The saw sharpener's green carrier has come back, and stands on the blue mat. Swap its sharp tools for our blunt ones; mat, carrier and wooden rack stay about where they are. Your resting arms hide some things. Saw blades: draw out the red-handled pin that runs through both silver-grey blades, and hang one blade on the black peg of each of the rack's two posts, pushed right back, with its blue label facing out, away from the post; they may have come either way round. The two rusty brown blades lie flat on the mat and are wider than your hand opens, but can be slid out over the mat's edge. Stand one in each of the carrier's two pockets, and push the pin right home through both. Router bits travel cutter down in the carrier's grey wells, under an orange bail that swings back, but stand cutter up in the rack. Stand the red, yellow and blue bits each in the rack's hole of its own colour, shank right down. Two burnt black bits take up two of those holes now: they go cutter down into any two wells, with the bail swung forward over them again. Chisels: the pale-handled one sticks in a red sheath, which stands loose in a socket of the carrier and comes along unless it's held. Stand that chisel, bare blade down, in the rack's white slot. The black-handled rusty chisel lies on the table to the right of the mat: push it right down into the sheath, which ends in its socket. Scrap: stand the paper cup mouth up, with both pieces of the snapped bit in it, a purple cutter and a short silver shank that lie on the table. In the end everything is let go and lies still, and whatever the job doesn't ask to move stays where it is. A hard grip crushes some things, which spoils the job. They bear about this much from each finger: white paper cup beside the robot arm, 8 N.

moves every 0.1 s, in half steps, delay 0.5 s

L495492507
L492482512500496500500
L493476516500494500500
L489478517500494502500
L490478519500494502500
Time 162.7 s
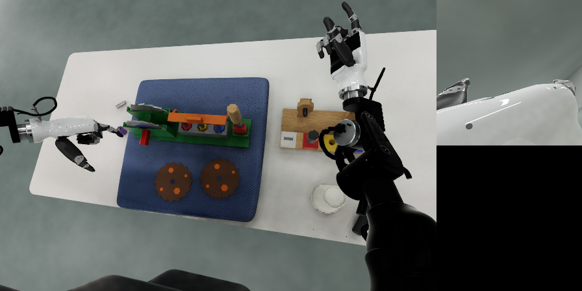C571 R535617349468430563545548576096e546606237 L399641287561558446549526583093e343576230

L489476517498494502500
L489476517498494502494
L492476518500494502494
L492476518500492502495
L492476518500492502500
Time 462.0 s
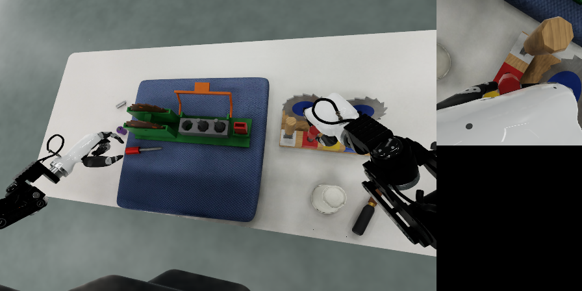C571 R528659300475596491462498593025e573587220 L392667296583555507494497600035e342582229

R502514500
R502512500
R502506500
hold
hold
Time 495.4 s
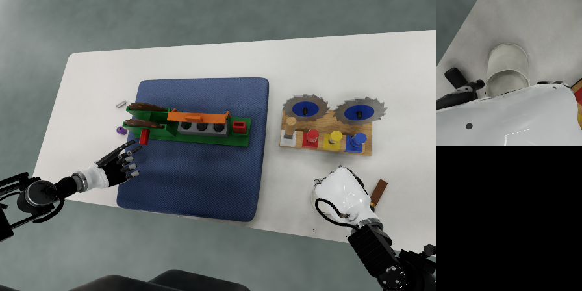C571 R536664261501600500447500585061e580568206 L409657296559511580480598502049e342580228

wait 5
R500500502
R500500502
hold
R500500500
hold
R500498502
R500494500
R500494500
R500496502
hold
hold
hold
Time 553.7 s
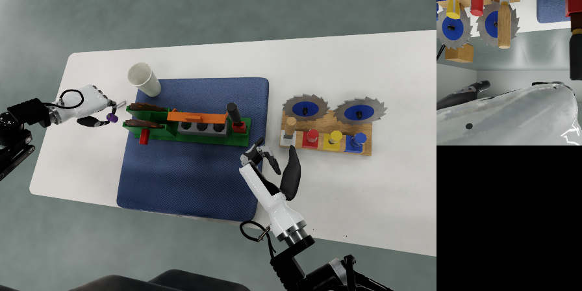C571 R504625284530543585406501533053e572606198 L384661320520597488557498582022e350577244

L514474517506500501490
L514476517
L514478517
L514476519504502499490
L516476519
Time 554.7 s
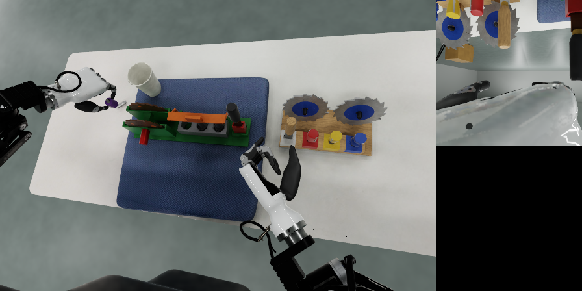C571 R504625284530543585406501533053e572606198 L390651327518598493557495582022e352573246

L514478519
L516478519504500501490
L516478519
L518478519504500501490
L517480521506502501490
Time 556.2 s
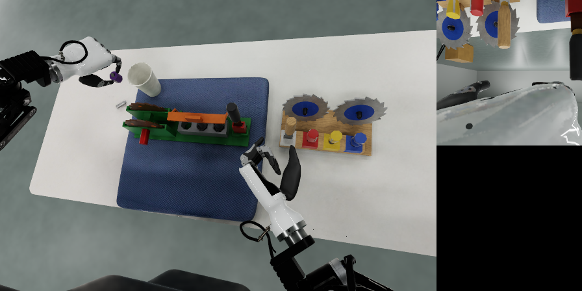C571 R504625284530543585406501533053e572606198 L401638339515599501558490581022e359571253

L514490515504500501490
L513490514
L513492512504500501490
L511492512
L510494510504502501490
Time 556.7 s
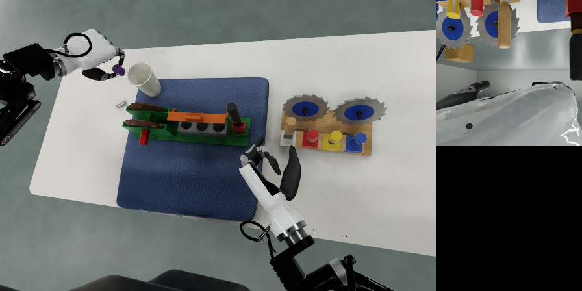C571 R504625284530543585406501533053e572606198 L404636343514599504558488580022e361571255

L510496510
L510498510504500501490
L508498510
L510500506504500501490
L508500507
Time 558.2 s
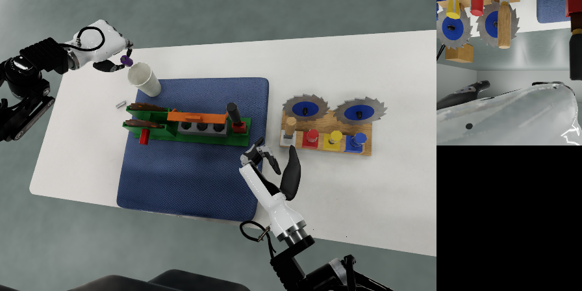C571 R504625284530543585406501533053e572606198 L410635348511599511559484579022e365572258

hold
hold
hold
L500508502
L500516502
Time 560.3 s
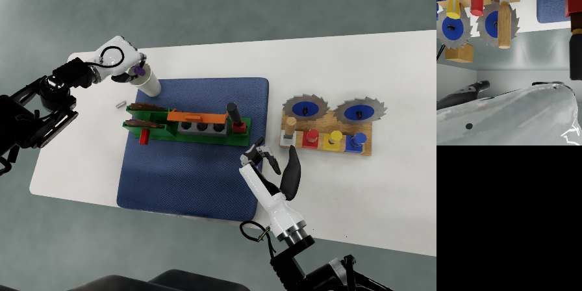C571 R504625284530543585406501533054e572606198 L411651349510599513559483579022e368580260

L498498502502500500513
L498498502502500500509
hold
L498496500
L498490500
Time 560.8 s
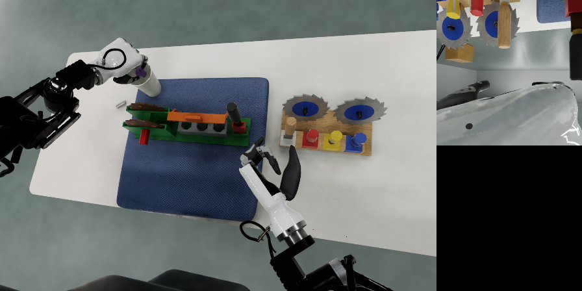C571 R504625284530543585405501533054e572606198 L411652349510599513559483579022e369581261

L498482500
L500474502
L500470502
L502470502
L500472502
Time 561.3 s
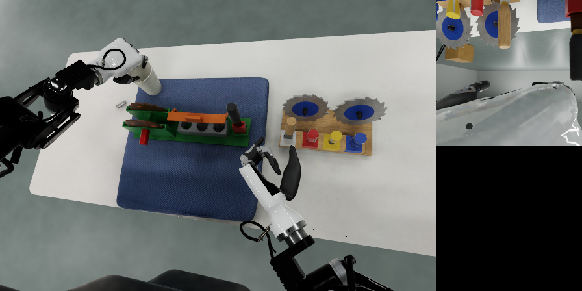C571 R504625284530543585405501533054e572606198 L411652349510599514560483578026e369581260

L500472502
L500480502
L500490502
hold
hold
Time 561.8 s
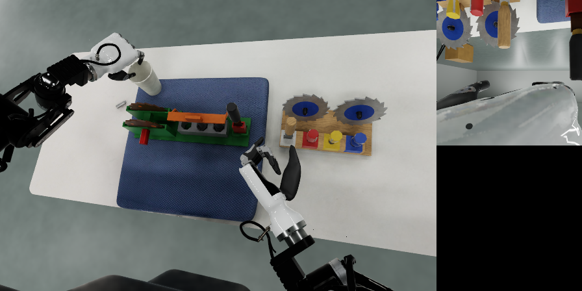C571 R504625284530543585405501533054e572606198 L411647349510599514560483578026e367578260

hold
L496488499497490497500
L491478498496482493500
L483476497496480493500
L478482494496478491500
L474490493496478491500
L472498492496480493500
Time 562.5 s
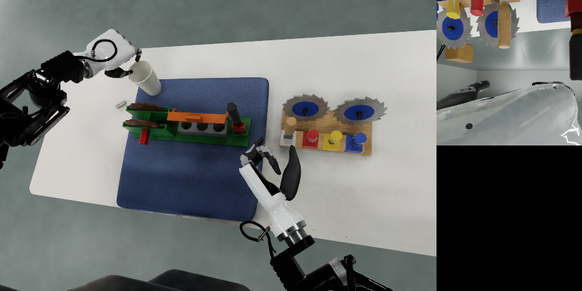C571 R504625284530543585405501533054e572606198 L410644349511599513558483579026e367577259

L469504490497482495500
L471506490497482495500
L470510492496482493500
L472512492497484495500
L472514492497486495500
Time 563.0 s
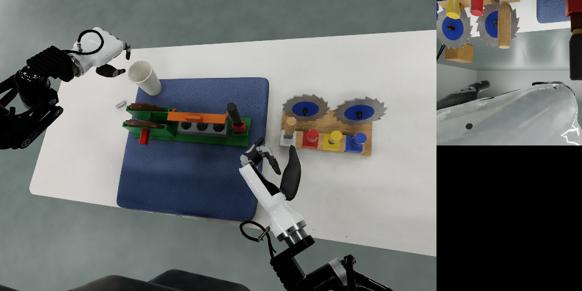C571 R504625284530543585405501533054e572606198 L406639348517598512541482589026e363575257

L476514491497486495500
L474516491497486495500
L476516491497488495500
L474516493497488497500
L476518493497488497500
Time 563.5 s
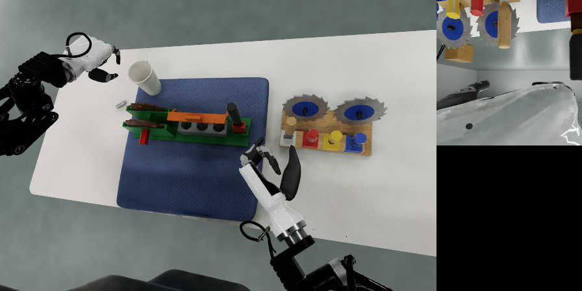C571 R504625284530543585405501533054e572606198 L399641346521597512526483595026e360576255

L476518493499488496500
L476518493499488496500
L478520492497488495500
L478520492497488495500
L474520495497488497500
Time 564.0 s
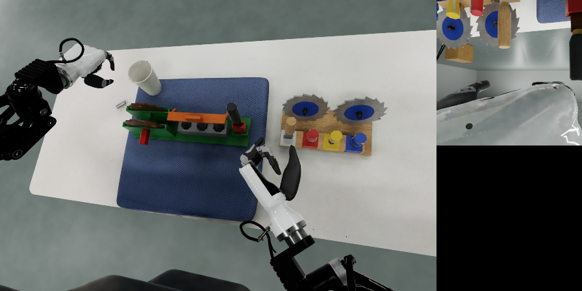C571 R504625284530543585405501533054e572606198 L393644344524596512514485598026e358578253

L474520495497488497500
L476520495499488496500
L478522494499488496500
L478522492497488497500
L478522494497488497500
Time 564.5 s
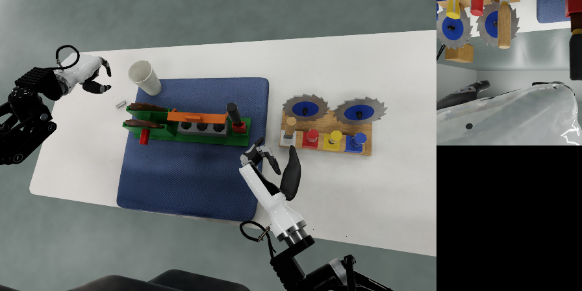C571 R504625284530543585405501533054e572606198 L387649342527595512502487599026e356580251

L479522496497488497500
L480524494497490497500
L485524495499490496500
L485524495497488497500
L485526495497488495500
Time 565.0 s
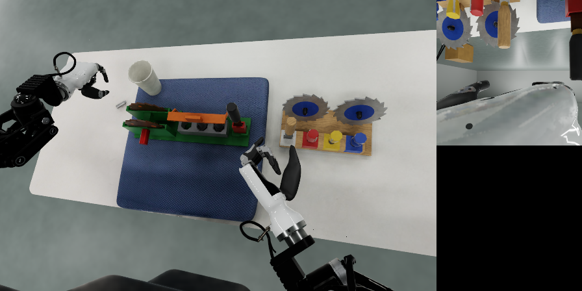C571 R504625284530543585405501533054e572606198 L383654341529595514493488599026e356582250

L485526495497490495500
L484528493497490497500
L487526497499488496500
L487528497497488497500
L489528494497490497500
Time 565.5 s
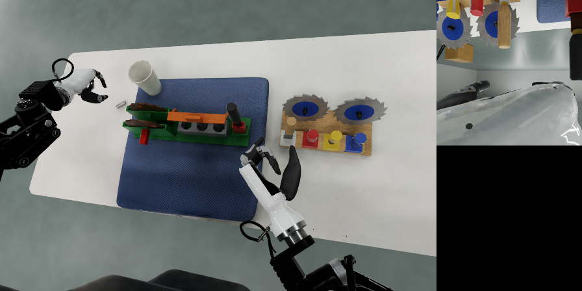C571 R504625284530543585405501533054e572606198 L378659340532594515482491598026e356584250

L495516497497494497500
L495516497497494497500
L494518499499492496500
L493520497500492498500
L495518497498492498500
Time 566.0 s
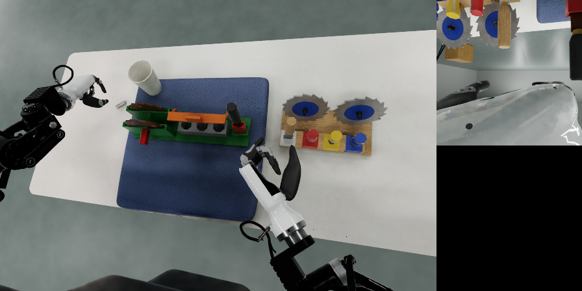C571 R504625284530543585405501533054e572606198 L374666339534593516472494596026e357588250

L496516499498492498500
L496516499500494498500
L498516498500496498500
L498514498498494498500
L500512500499494496500
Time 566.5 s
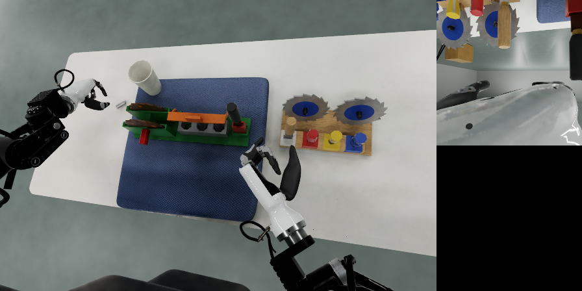C571 R504625284530543585405501533054e572606198 L373669339535592517466496594026e357590250

L500512500
L498512498498496498500
L500510500
L500510500500496498500
L500508500
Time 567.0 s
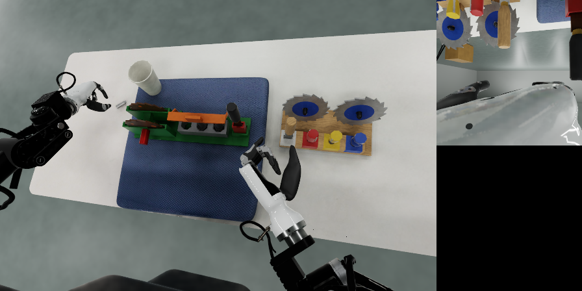C571 R504625284530543585405501533054e572606198 L372672339536591518461497592026e359592251

L500508498
L500508500500496500500
L500510500498496498500
L500510500498496498500
L502510500500496498500
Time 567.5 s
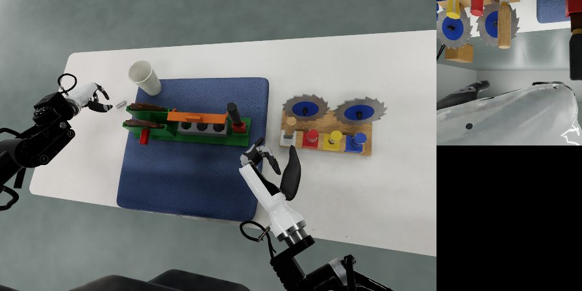C571 R504625284530543585405501533054e572606198 L371675339537591518458499591026e360593251

L502510500
L500510500500496498500
L500506500
hold
hold
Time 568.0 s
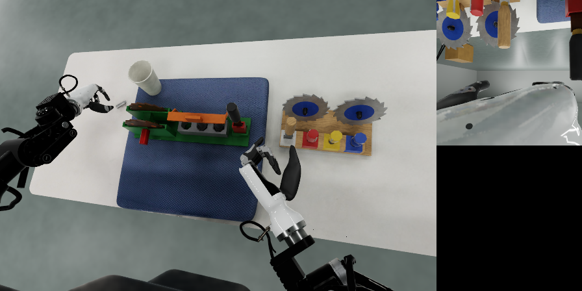C571 R504625284530543585405501533054e572606198 L371676339538591519455500590026e361594251

hold
hold
L500508502
L503512503
L506512501
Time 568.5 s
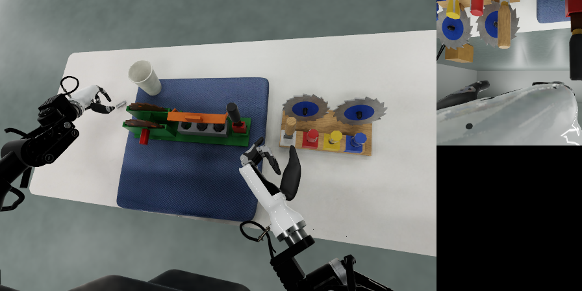C571 R504625284530543585405501533054e572606198 L371678339538590519454501589026e361595252

L506512501
L504512501498500502500
L505512503
L504508501
L504506501
L502508502
L504508501
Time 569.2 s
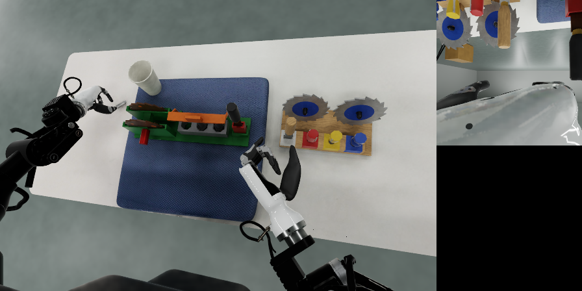C571 R504625284530543585405501533054e572606198 L371680339538590520453501588026e363597252

L504508501
L504508501
L502508500
L504508499
L504508501
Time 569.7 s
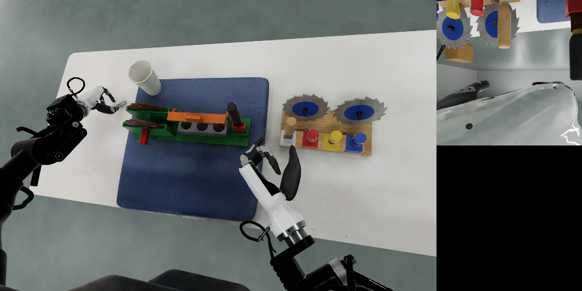C571 R504625284530543585405501533054e572606198 L372682340537591519453501588026e365598253

L504508501
L504508501
L502508500
L502508500
L500506498500500500471
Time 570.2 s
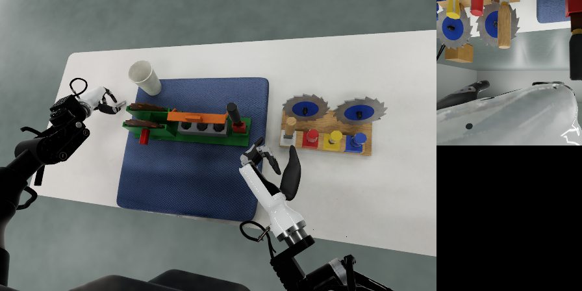C571 R504625284530543585405501533054e572606198 L373684340537591519453501588026e366600254

L500502500500500500471
L500502500500500500494
L502502500500500500494
L502502498500500500494
hold
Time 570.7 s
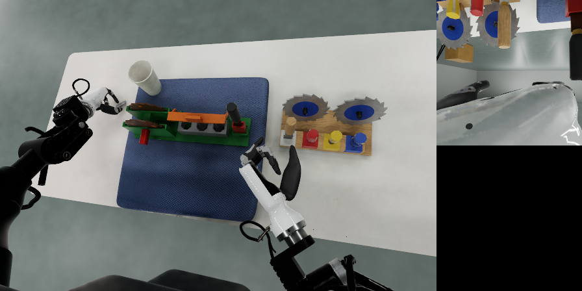C571 R504625284530543585405501533054e572606198 L373685340537591519453501588018e368601254

hold
hold
hold
L500490498
L500480500
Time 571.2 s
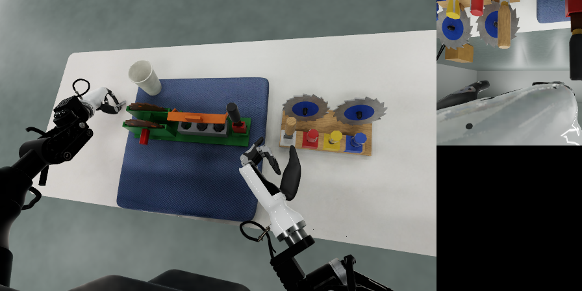C571 R504625284530543585405501533054e572606198 L373685341537591520453500588011e368601254

L497472503
L495468507
L495468507
L497468507
L497468505
L497468505
L497466507503504503494
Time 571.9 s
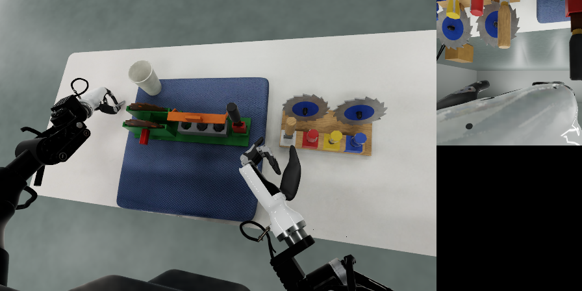C571 R504625284530543585405501533054e572606198 L374683339538591519453501588010e366599253

L500466508503508505494
L499466506503510505494
L499466506504510507494
L502466508504510507494
L504466507504510507494
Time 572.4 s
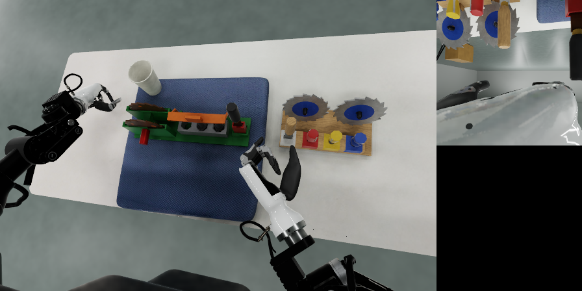C571 R504625284530543585405501533054e572606198 L374676340537591519454501589010e362595253

L504466507504510507494
L504466507503510505494
L504466507503510505494
L504468507504510507494
L506468509504512507494e499474504
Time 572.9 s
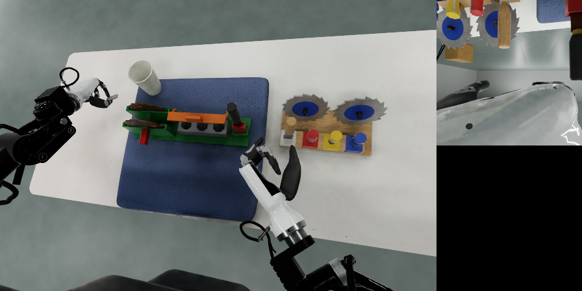C571 R504625284530543585405501533054e572606198 L375670340534593517462497593010e360591252

L508468509502512508494e499474504
L511458514506510507494
L511464512505510505494
L508468509504512507494
L508468509504512507494
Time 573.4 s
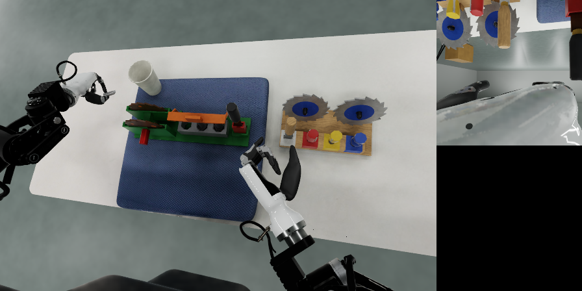C571 R504625284530543585405501533054e572606198 L376664340529595514472494596010e358587252

L512468510503512505494
L512470508504512507494
L512470508504512507494
L512470510504512507494
L512468510504512507494
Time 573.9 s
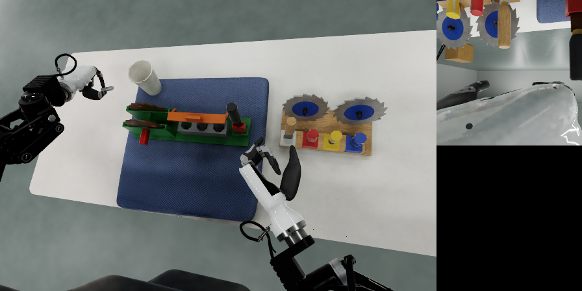C571 R504625284530543585405501533054e572606198 L379657341525596513483491598010e358582252

L514470509504512507494
L514470509504512507494
L516472509504512507494
L517472511504512507494
L517472511502514508494
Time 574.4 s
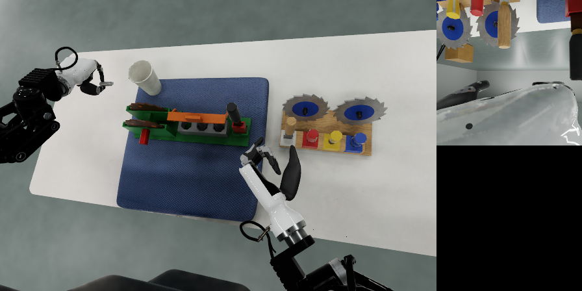C571 R504625284530543585405501533054e572606198 L383651342519597512494489599010e358579252

L519472510504514507494
L519472512504514509494
L521474510504516509494
L523474511504516507494
L522476509504514507494
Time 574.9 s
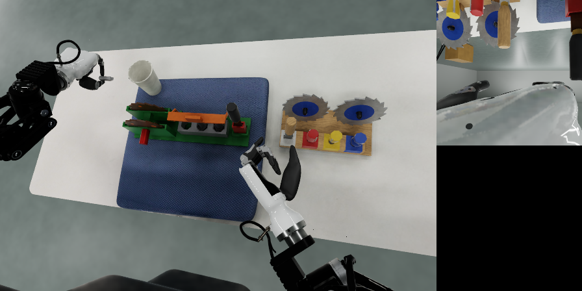C571 R504625284530543585405501533054e572606198 L386645344513598512507488599010e359576253

L522476509504514509494
L524476509502518510494
L525476511502518510494
L523476513504516511494
L525480513504518511494
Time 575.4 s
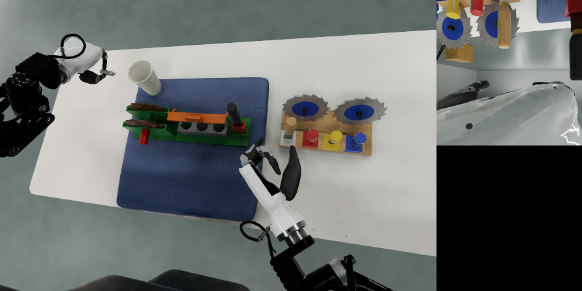C571 R504625284530543585405501533054e572606198 L391640345507599512521487597010e360573254

L527482511504520511494
L525482513504520511494
L519486510503512505494
L516488509503512505494
L518490508504516509494
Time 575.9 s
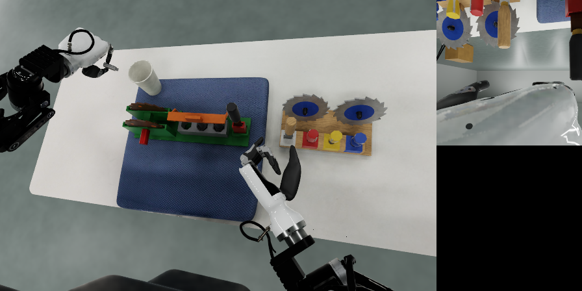C571 R504625284530543585405501533055e572606198 L396636347499599513536488592010e362570256

L519490510504516509494
L519492510504516509494
L516494509504516509494
L516496509504516507494
L514496507503512505494
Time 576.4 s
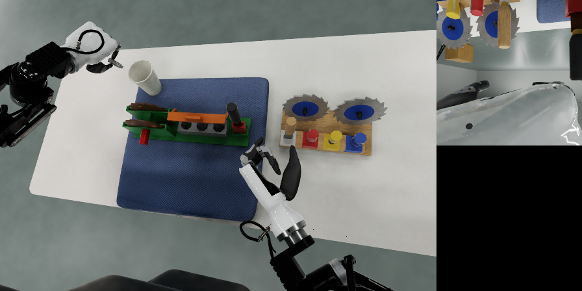C571 R504625284530543585405501533055e572606198 L401634348492598516550490586010e365569258

L511498506503512505494
L511498506504512507494
L508500507504510507494
L510498506503510505494
L507500505501510504494
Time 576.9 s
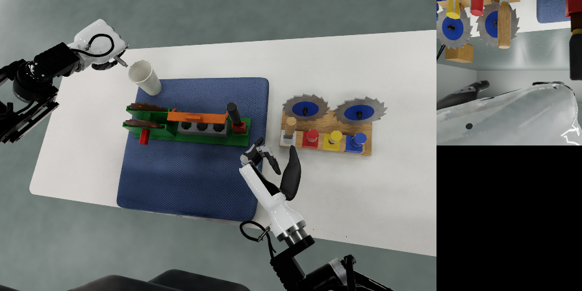C571 R504625284530543585405501533055e572606198 L405634349486597519563494577010e367568259

L508498507501508504494
L505496505503504503494
L507498505503506503494
L505502503503508503494
L505502503503508503494
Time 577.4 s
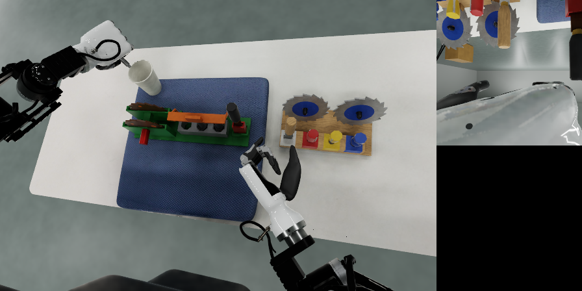C571 R504625284530543585405501533055e572606198 L406636350483596522570496571010e368568260

L503504503501508504494
L505504503501508504494
L505504505501506506494
L505504503501506506494
L505500503
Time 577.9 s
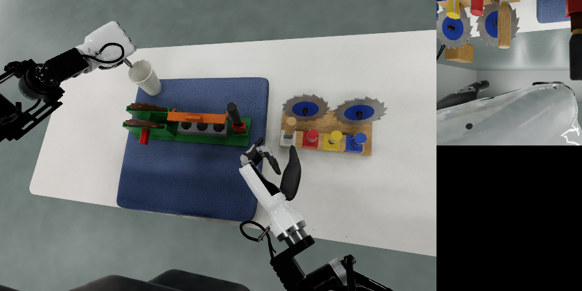C571 R504625284530543585405501533055e572606198 L407637350481595524574498567010e369568260

L503496503
L500496502
L500496502
L500496502
L500496502
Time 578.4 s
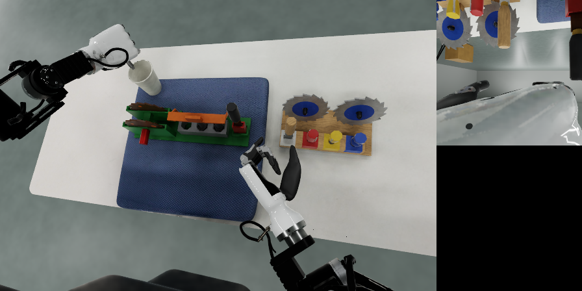C571 R504625284530543585405501533055e572606198 L408638350478594526578501563010e370569261

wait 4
L500508500
L500516500
L500522500500502498494
L502522498
L500526498
L502528500
L502528498
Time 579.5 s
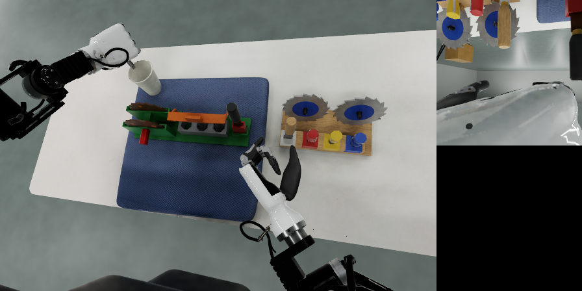C571 R504625284530543585405501533055e572606198 L408639351478594526578501562010e371569261

L502528498
L502528500
L502528500
L502528498
L502528498
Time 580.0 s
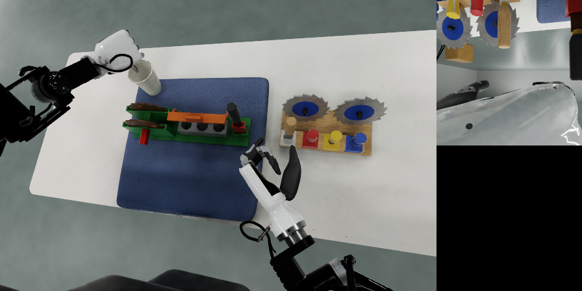C571 R504625284530543585405501533055e572606198 L408644351479594527579500561010e371572262

L502524498
L502520500
L502510500
L502504500
L502502500500500500514
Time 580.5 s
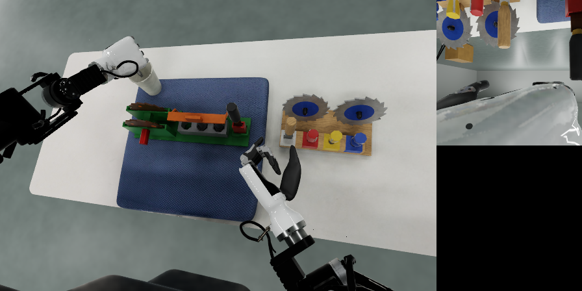C571 R504625284530543585405501533055e572606198 L408650351479594527579500561010e372575263

L502502500500500500514
L500502500500500500510
L500502498
L500496498
L500492500
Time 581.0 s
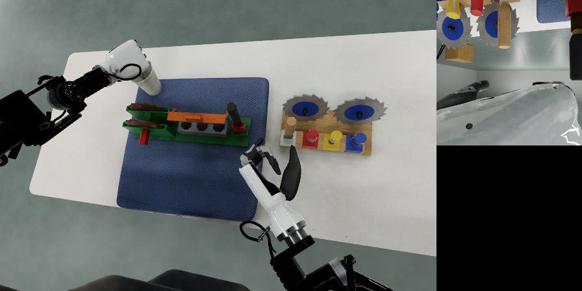C571 R504625284530543585405501533055e572606198 L408653351479594526579500561010e373577263

L498482500
L498476500
L498472500
L498472502
L500472502
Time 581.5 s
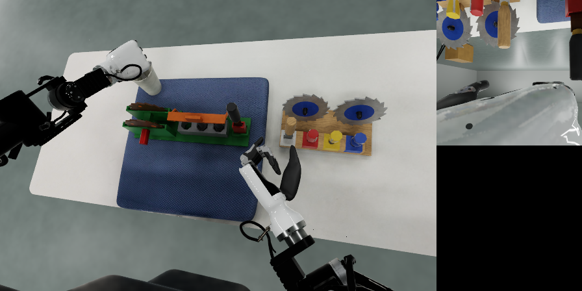C571 R504625284530543585405501533055e572606198 L409653351479594526579500561015e373577263

L500472500
L496472499
L490470500
L485472499502498500509
L483474497502498500509
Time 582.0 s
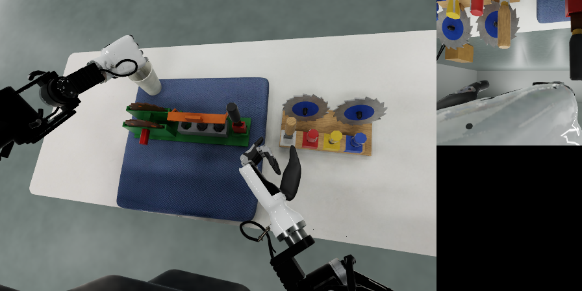C571 R504625284530543585405501533055e572606198 L408647351479594526579500561015e372573262

L479476498500500500512
L477478497500500500510
L475480497500498500513
L474484495500500500510
L472484496500500500512
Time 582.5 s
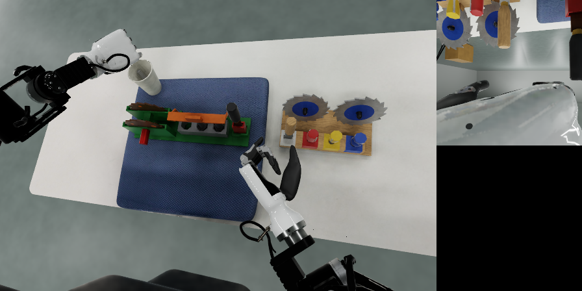C571 R504625284530543585405501533055e572606198 L407641350479594527579500562019e370570261

L472486496500500500510
L472488496502500500513
L472490496500500500510
L481494496500498500506
L483492497502498500510
